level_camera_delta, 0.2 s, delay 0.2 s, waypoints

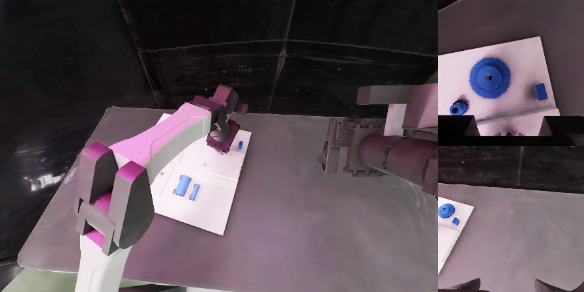R 249 351 202, 2 69 73, 100 0 -3, 74. L -7 531 348, 22 91 35, 87 -1 -49, 23. Camera 566, -3 82 57, 100 3 0

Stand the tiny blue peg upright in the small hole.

R500500500500500500500 L500500500501499500477
